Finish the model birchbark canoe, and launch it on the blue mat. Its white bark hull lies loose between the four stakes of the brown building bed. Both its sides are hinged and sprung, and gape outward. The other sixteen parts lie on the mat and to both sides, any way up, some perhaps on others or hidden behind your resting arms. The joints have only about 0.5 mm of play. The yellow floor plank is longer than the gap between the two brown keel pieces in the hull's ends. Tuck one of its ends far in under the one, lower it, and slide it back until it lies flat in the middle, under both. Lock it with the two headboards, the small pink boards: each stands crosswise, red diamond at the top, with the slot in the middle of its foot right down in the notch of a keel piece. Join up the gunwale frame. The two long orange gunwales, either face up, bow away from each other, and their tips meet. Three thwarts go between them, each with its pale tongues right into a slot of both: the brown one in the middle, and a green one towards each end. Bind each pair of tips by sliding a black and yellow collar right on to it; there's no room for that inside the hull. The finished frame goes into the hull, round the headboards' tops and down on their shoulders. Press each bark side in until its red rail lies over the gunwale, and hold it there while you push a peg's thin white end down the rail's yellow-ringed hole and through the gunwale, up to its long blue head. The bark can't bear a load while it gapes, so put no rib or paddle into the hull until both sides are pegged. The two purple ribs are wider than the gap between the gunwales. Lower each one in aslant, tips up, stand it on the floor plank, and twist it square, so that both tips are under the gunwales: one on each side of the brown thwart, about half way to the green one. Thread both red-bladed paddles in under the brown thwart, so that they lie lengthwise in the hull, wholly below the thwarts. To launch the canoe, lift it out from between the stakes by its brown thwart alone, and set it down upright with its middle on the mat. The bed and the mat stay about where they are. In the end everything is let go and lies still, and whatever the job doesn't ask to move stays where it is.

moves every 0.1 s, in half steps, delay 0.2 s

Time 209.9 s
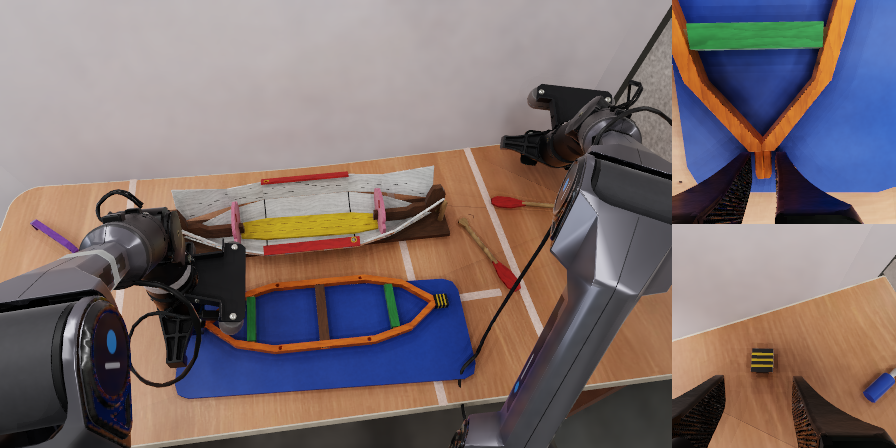C555 R589654395511582557598500481039 L450661320499600500510500400021

R494532519
R492526515
R491516509
R493508507
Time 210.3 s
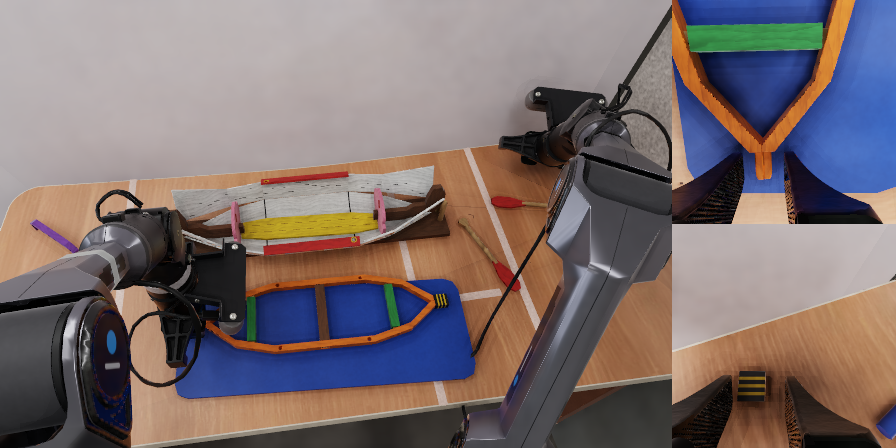C555 R591660400511582556598500481034 L450661320500600500510500400026

R493502507
R493498505
R493498505
R491498505
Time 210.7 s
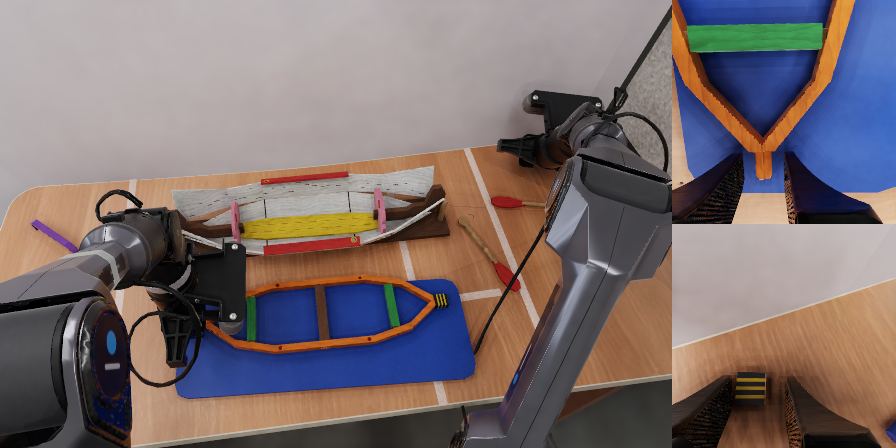C555 R591662400511582556598500481034 L450660320500600500510500400026

R491498505
R494498503
R496498502502498500472
R500498500502500500472
R500500500500500500487
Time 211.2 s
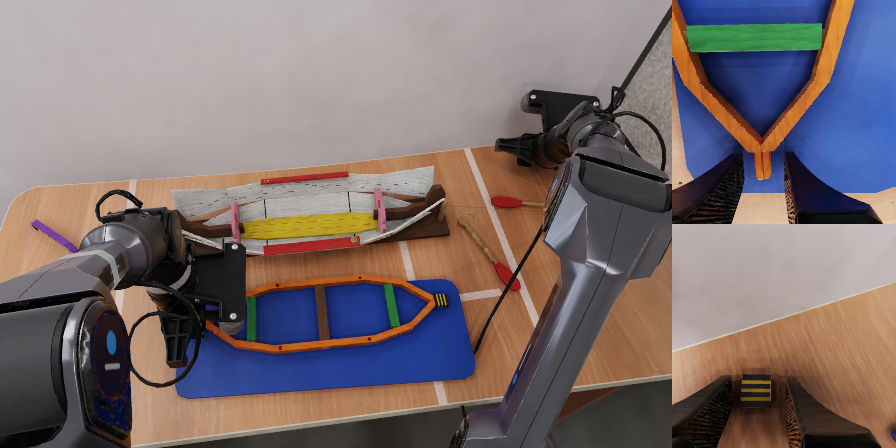C555 R590662401510582556598500482027 L450660319500600500510500401026

R500500498500500500490
R498500498500500500490
R500500498500500500490
hold
